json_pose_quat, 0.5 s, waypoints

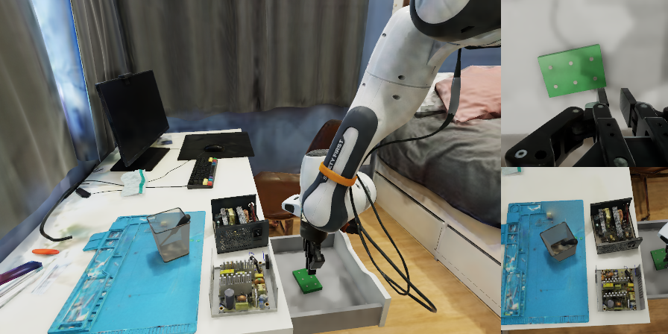R 489 50 -47, -2 1 -100, -93 37 2, 15. Camera -1 456 535, 83 -38 -40, -43 -90 -2
{"arm": {"position": [0.489, 0.050, -0.047], "rotation": [0.004, 0.563, -0.826, -0.008], "gripper": 0.015}}

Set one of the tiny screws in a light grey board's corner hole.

{"arm": {"position": [0.500, 0.048, -0.118], "rotation": [-0.001, 0.570, -0.822, 0.000]}}
